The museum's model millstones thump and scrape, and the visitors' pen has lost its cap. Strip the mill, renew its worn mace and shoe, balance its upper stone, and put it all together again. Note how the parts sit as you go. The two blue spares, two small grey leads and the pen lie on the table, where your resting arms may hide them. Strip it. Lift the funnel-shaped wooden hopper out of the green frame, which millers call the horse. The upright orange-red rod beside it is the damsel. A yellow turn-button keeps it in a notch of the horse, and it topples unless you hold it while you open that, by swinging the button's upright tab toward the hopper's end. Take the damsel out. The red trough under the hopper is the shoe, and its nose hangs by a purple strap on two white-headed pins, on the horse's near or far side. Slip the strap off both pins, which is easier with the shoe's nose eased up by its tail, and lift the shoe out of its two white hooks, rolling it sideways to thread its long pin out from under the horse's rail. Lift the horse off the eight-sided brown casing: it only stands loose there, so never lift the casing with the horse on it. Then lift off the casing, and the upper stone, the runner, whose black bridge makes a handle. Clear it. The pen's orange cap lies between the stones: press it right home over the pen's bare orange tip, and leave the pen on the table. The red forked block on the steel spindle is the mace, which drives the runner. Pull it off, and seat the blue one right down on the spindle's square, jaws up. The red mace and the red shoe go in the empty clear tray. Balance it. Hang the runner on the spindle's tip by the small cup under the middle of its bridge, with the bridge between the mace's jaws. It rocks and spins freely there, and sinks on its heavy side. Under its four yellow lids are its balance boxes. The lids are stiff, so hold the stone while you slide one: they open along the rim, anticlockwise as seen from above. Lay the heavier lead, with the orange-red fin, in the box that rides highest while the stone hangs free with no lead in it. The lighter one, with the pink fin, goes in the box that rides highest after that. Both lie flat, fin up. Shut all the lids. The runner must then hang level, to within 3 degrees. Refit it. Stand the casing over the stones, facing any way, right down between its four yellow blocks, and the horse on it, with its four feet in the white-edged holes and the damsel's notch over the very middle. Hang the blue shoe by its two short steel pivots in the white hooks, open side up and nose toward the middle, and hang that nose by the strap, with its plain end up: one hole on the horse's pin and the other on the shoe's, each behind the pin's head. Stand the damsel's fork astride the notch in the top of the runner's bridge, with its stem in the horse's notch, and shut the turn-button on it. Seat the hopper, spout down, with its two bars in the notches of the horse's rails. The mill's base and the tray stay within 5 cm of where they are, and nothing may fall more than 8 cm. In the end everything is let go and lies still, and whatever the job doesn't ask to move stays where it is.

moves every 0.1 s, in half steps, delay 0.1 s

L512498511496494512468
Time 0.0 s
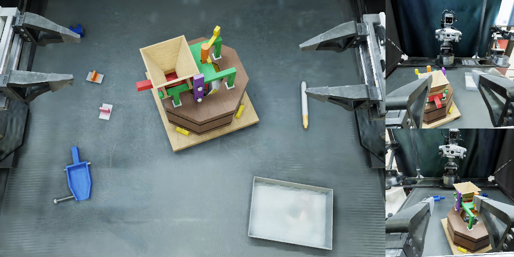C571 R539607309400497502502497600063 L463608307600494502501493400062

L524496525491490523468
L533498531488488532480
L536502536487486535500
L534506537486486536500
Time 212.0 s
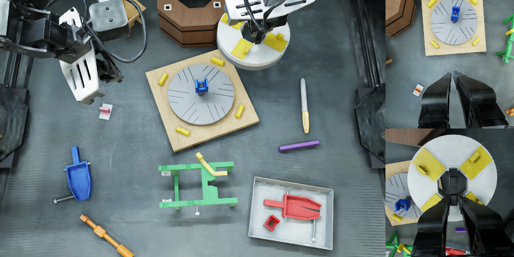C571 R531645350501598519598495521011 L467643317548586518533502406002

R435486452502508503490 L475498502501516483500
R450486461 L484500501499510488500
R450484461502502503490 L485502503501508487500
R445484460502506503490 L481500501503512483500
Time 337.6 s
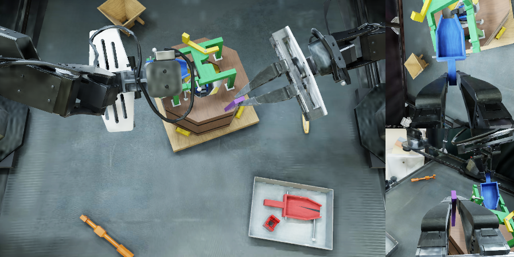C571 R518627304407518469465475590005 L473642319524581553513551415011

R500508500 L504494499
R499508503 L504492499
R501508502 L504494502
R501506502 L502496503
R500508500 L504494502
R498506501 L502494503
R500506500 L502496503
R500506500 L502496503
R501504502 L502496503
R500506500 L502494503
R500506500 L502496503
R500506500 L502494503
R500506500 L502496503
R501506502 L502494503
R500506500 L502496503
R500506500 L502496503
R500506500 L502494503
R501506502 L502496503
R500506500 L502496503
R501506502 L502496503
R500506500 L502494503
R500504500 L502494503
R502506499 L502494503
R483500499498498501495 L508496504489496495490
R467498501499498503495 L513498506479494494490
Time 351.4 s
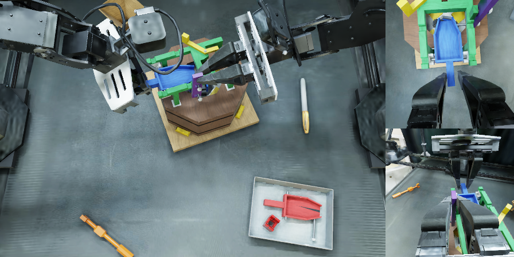C571 R501629316403518481480495598005 L479648315546587517533501406017

R490484507 L492510510
R492484506 L491510508
R490486507 L492510510
R492484506 L492510510
R490486507 L492512510
R491484508 L492510510
R490484507 L492510510
R490484507 L492510510
R491484508 L489512509
R490486507 L492512510
R492484506 L494510509
R492484506 L493508507
R492486506 L491508508
R492486506 L492508510
R492486506 L491508508
R491486508 L491508508
R493486507 L491508508
R492484506 L494508509
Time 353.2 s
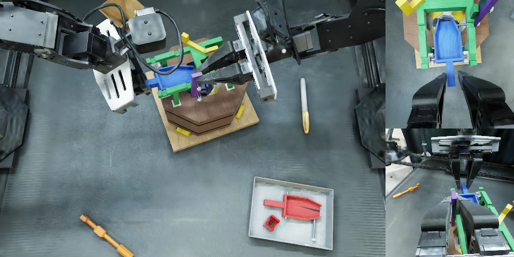C571 R501628316404518480479495598005 L479648315546587517533501406017

R493488507 L494508509
R493488507 L494506509
R494488506 L494508506
R493486504 L494506506
R494488506 L494508509
R497488502497498502495 L494508509499498503513
R499490496493492500495 L493508507499498503513
R499492498493492500495 L493508507499498503508
R496492498 L494506509
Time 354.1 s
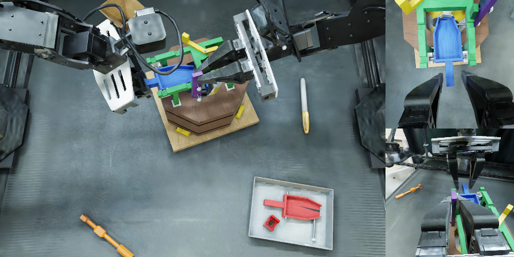C571 R501628316404518478478498597005 L479648315546587517533501406029

R495494496498498501519 L494506509
R493492497501498502519 L494506509
R495492496501498502514 L494506509
R493492497 L493506512
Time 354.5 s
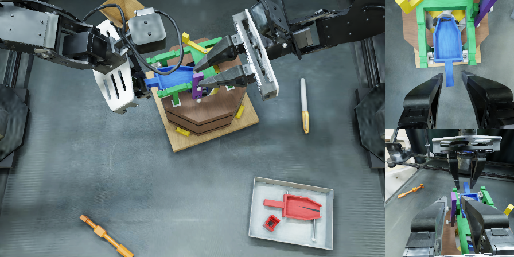C571 R501628316404518477476499597022 L479648315546587517533501406029

R494492499 L494506509
R494492499 L494506509
R494492499 L494506509
R496494498 L481482508
R496494498 L470458506
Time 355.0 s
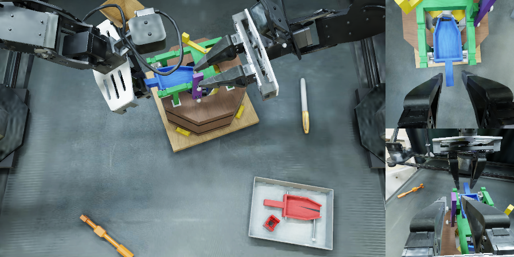C571 R501628316404518477476498597023 L478648315545588517533501406029

R494492499 L468450478499508506505
R494492499 L477452451501518509505
R496492498 L486466450501518509500
R519488504 L493488440503522512500
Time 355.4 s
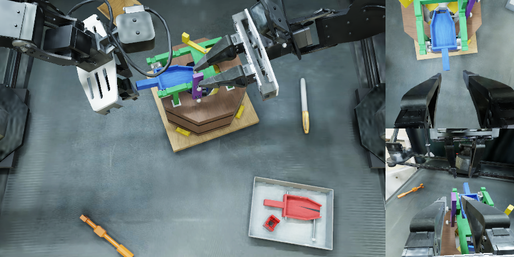C571 R501628316404518477476498597023 L473642310542590515527503404033

R541486511497500499500 L494504434503524515500
R545486511 L497508442503522515500
R550488514501498497500 L497518437501522516500
R560492518501498494500 L497526437502522518500
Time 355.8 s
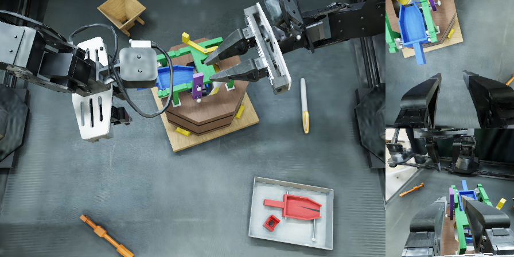C571 R507626318404518477476500597023 L470642299535593510513506401034

R555494518503498493500 L497526442503522515500
R554502531506496487500 L496530440503522515500
R558514541508494480500 L497530442502522513500
R560516551509496477500 L496534440502522513500
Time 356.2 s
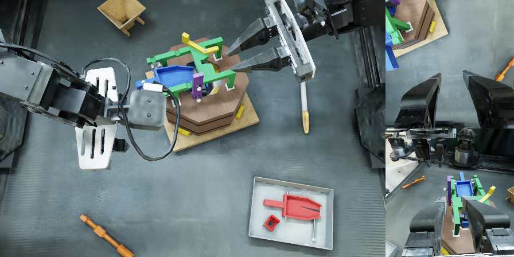C571 R516626323406525476475500597023 L469648289527596508499508400034

R548536540510496479500 L496534440502522513500
R538554528508494483500 L497532442502522513500
R534568523505496482500 L497532442502520513500
R527560516503498486500 L498524458502514511500
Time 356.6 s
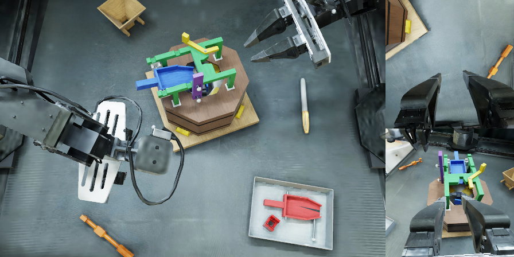C571 R525632330410537476473498596023 L467654279520598506485509402034

R516536506499498491500 L499526452502518513500
R506518498 L498532443502522513500
R503510498 L496534440503522515500
R502508496 L496534436501522516500
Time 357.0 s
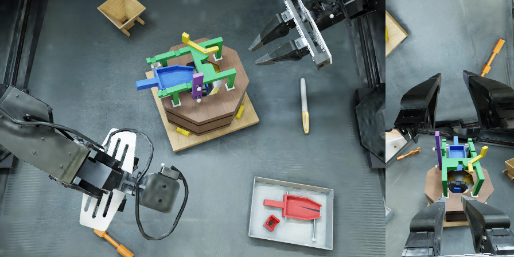C571 R527638332412541475472499596023 L466660270512599505473508404034

R501504497 L496534433501524516500
R501506497 L496532440500522514500
R502506496 L497532437502522513500
R501504497 L498532436500522514500
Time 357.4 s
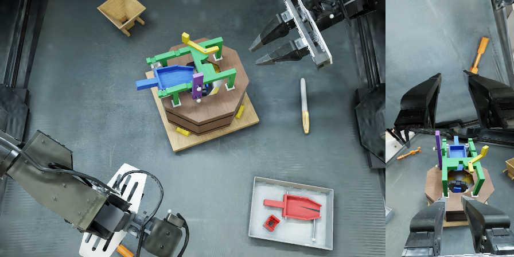C571 R527638332412541475472499596023 L464667259503600505458506409034

R501506497 L496530440502520513500
R501506497 L498516461501514509500
R501504497 L499510469500510507500
R501504497 L501508473499508506500
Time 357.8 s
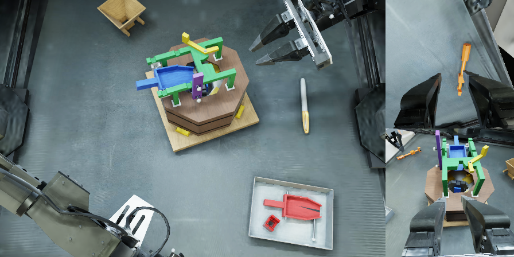C571 R527638332412541475472499596023 L463672250496600507448504415034

R501504497 L503510472499508506500
R501504497 L500508471501510504500
R501504497 L500504478501508504500
R501504497 L501500483499506503500
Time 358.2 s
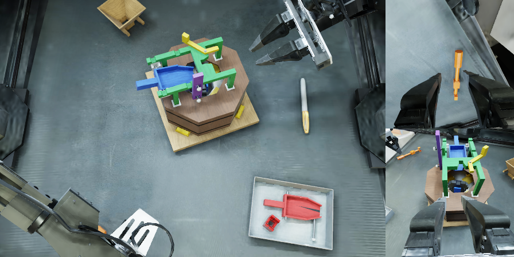C571 R527638332412541475472499596023 L463675246493599508443502418034

R501504497 L500498486499504503500
L500500486499504503500
L502500484498506501500
L501498487
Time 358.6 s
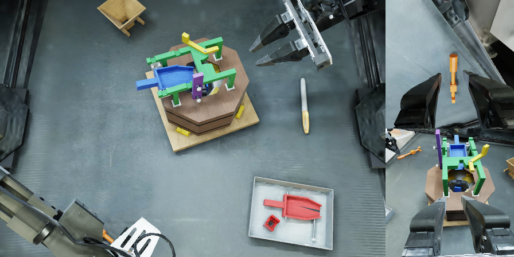C571 R527638332412541475472499596023 L462677244490599509441501419034

L502492492
L502490496
L503490498
L504488499
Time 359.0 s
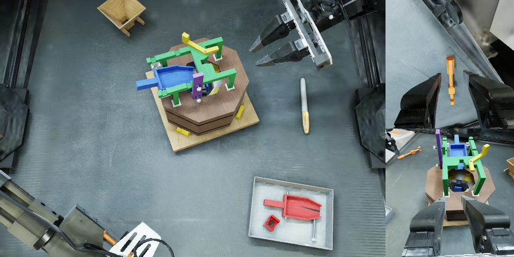C571 R527638332412541475472499596023 L462677242490599509440501420034

L503490501
L501492502
L503492501
L503492501
L503490501
L501492502
L503494501
L502492499
L503494501
L503492501
L503492501
L503494501
L503494501
L503494501
L503494501
L500494500
L501494502
L502494499
L501496502
L501494502
L503494501
L497520507503498501500
L492544513504496502500
L490554514504496502500
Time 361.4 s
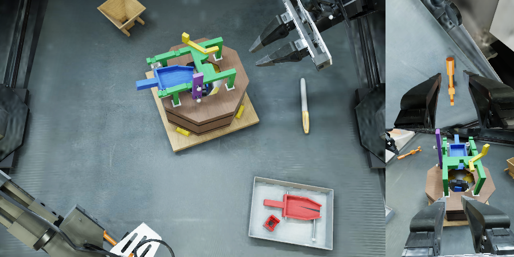C571 R527638332412541475472499596023 L462678242491599508439501420034

L487560513505498504500
L491540511
L491526511504496502500
L491514508504498502466
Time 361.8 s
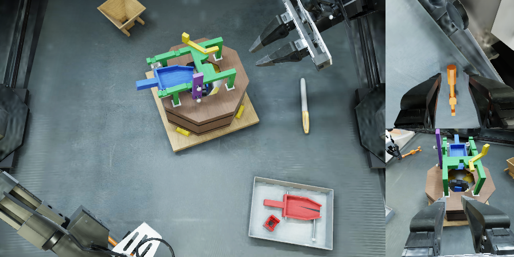C571 R527638332412541475472499596023 L462684243491599509440501420034

L494512509504498502466
L493512507502498503480
L491512508502498503488
L493512507502498503488
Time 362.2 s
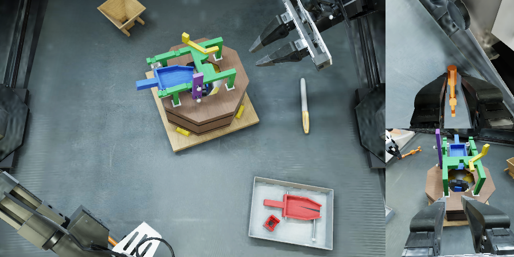C571 R527638332412541475472499596023 L462684243491599509440502420013

L493510507502498503488
L491512508
L493510507
L496472505
L498434501501498502490
L505400511495496496490
L512382521488494489490
L522394541479488483490
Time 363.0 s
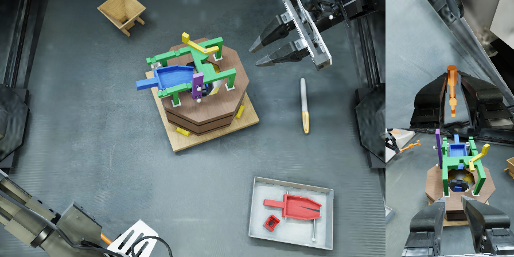C571 R527638332412541475472499596023 L461674243491599508440501420013

L530414559474484479490
L532432565472482476490
L532438565471480474490
L529442562472482473490
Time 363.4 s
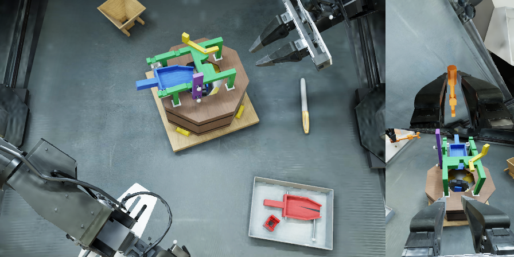C571 R527638332412541475472499596023 L467659251505600492447496415013

L528444560474480472490
L528442560476480468490
L530444559478482467490
L528446560481482467490
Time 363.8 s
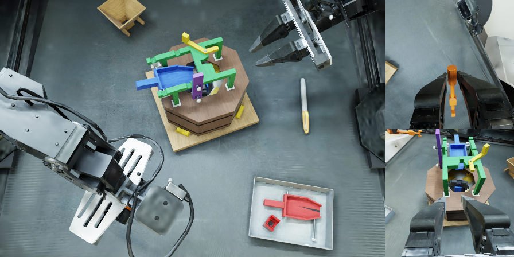C571 R527638332412541475472499596023 L474647260525594478455491411013

L530446559482480466490
L531446561484480465490
L533446560484480465490
L532446563487480466490
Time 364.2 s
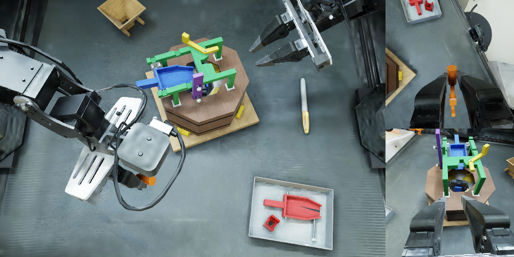C571 R527638332412541475472499596023 L481636270548583472462491408013

L533446564488478464490
L534446566490478463490
L535444568491478465490
L537444569494478466490
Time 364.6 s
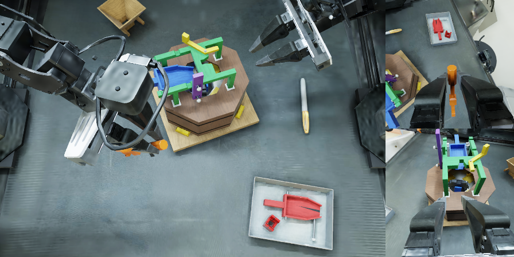C571 R527638332412541475472499596023 L488623280569567473471492405013

L537444569494478466490
L537444569496478464490
L536442572496476464490
L539438573497476463490
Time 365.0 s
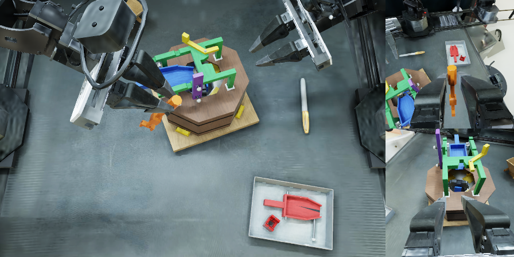C571 R527638332412541475472499596023 L495610291585548481482494402013

L541432576499476462490
L542446578501474468490
L540462579501474473490
L537474562500478478490
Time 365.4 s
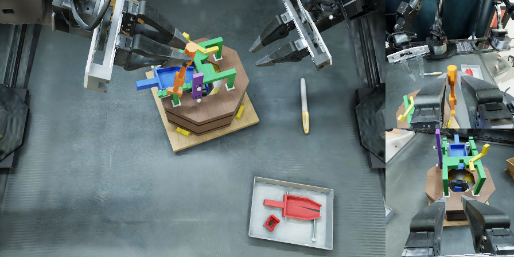C571 R527638332412541475472499596023 L502598303596528493494497400013

L538502568500478486490
L540522572502476489490
L538534575502474492490
L537546574503474493490
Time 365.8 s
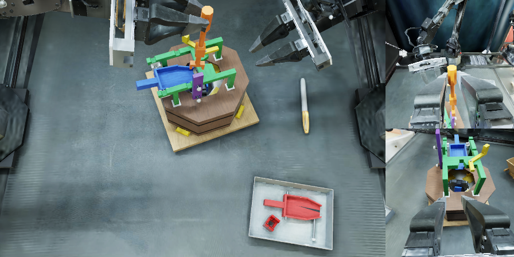C571 R527638332412541475472499596023 L508594315598517506507497400013

L532556563502478499490
L528558553501482502490
L524556547502484503490
L517546537502488503490
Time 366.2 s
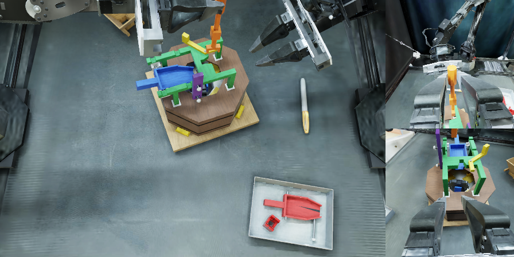C571 R527638332412541475472499596023 L514599324598513517518498402013

L517542525499492503490
L517542518499494503490
L518540512
L516538513
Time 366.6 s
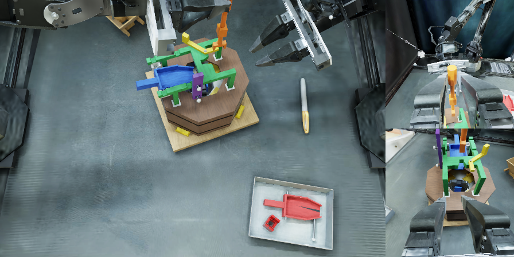C571 R527638332412541475472499596023 L516602328597512521522499402013

L515536512
L515534512
L514530514
L512526511
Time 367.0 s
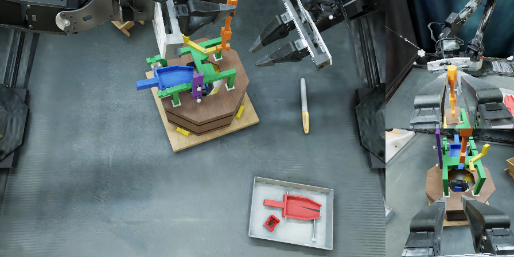C571 R527638332412541475472499596023 L518606328597513522522499402013

L508518509
L507514510
L507512510
L506512508
L506512508
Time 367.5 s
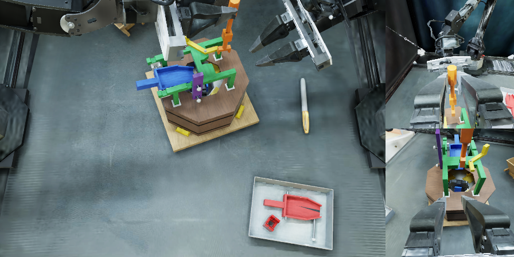C571 R527638332412541475472499596023 L519607328597513522522499402013

L506510508
L506512508
L506512508
L506512508
L506512508
L506510508
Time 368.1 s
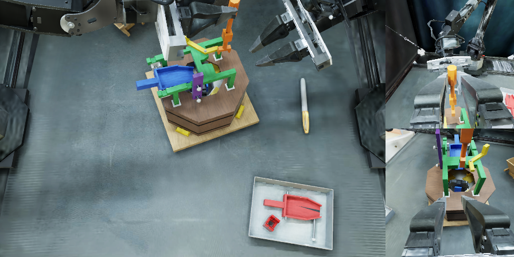C571 R527638332412541475472499596023 L519607328597513522522499402013

L506512508
L506512508
L506512508
L506512508
L506510508
L506512508
L506512508
L506512506
L506510508
L506512508
L506512508
L506512508
L506512508
L506512508
L502532506
L498552504501496502490
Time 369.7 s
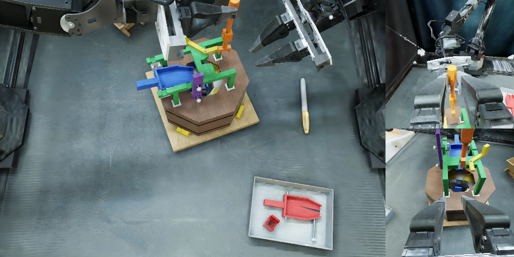C571 R527638332412541475472499596023 L519607329597513522522499402013

L494574502
L492584496
L493586490
L493580490
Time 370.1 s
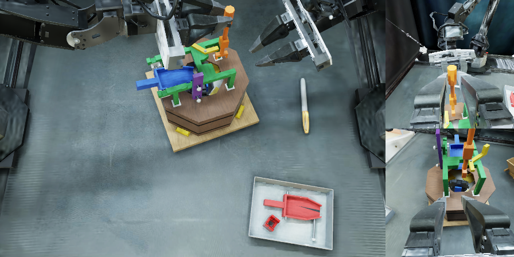C571 R527638332412541475472499596023 L518615330596512524524499403013

L494566492
L496560493
L497554492499502503490
L496550493
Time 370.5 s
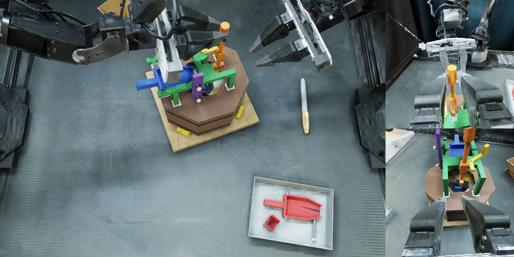C571 R527638332412541475472499596023 L517623329596512524524500403013

L494548494
L496540493
L496538493
L494540494
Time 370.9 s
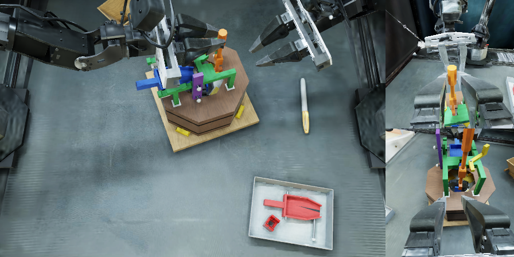C571 R527638332412541475472499596023 L516627328597511524524500403013

L494540494
L496536493
L496530493
L496528493
